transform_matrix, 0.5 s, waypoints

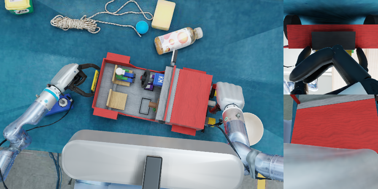R 390 -210 131, -14 59 -80, 98 -6 -21, 32, tips -32 97 114, -52 121 134, -53 87 95, -55 85 65, -70 83 53. L 419 201 83, -8 -96 -25, 100 -9 0, 88, tips 29 83 135, 43 155 140, 38 76 82, 48 74 63, 62 70 51. Camera 222 6 1112, 17 2 -99, 12 -99 0
right matrix: 0.171 0.976 -0.136 0.390 0.807 -0.059 0.588 -0.210 0.565 -0.210 -0.798 0.131; gripper: 0.032; thumb: -0.032 0.097 0.114; index: -0.052 0.121 0.134; middle: -0.053 0.087 0.095; ring: -0.055 0.085 0.065; little: -0.070 0.083 0.053
left matrix: 0.025 0.996 -0.085 0.419 0.248 -0.088 -0.965 0.201 -0.968 0.003 -0.249 0.083; gripper: 0.088; thumb: 0.029 0.083 0.135; index: 0.043 0.155 0.140; middle: 0.038 0.076 0.082; ring: 0.048 0.074 0.063; little: 0.062 0.070 0.051

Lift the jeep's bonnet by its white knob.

right matrix: 0.174 0.976 -0.132 0.388 0.810 -0.066 0.583 -0.211 0.561 -0.208 -0.801 0.121; gripper: 0.000; thumb: -0.029 0.100 0.107; index: -0.050 0.113 0.131
left matrix: 0.020 0.996 -0.082 0.419 0.262 -0.084 -0.962 0.199 -0.965 -0.002 -0.262 0.073; gripper: 0.035; thumb: 0.028 0.085 0.133; index: 0.044 0.149 0.141
